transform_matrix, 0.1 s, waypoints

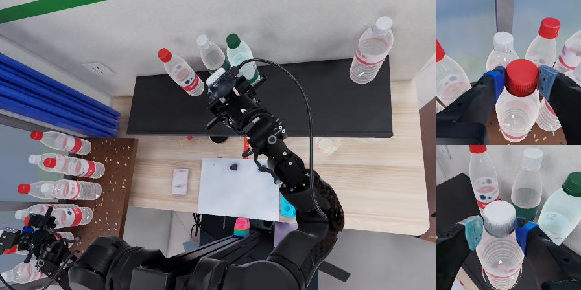R 408 -14 388, 70 64 -32, 67 -74 0, 30. L 36 572 338, 34 90 -26, 94 -34 3, 30. Camera 151 -212 897, 20 34 -92, 8 -94 -33
right matrix: 0.243 0.673 0.699 0.408 0.215 -0.740 0.637 -0.014 0.946 -0.004 -0.324 0.388; gripper: 0.030
left matrix: 0.058 0.938 0.341 0.036 0.252 -0.345 0.904 0.572 0.966 0.034 -0.256 0.338; gripper: 0.030

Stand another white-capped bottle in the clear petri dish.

right matrix: 0.192 0.682 0.706 0.406 0.186 -0.732 0.656 -0.007 0.964 0.005 -0.267 0.404; gripper: 0.000
left matrix: 0.098 0.932 0.348 0.035 0.256 -0.361 0.897 0.573 0.962 0.002 -0.274 0.333; gripper: 0.000
